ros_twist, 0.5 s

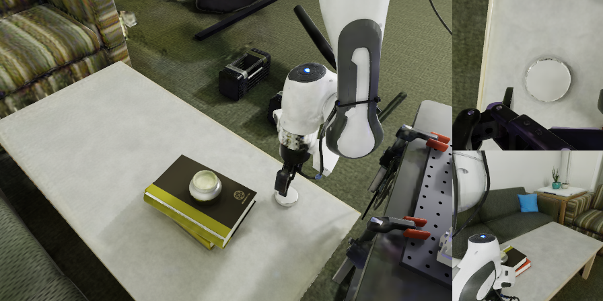R 376 -73 68, -7 1 -100, 2 100 1, 89. Camera 254 452 771, 35 -57 -75, -85 -53 0

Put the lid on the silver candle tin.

twist: {linear: {x: -0.003, y: 0.001, z: -0.076}, angular: {x: 0.00, y: 0.00, z: 0.00}}
gripper: {position: 0.089}
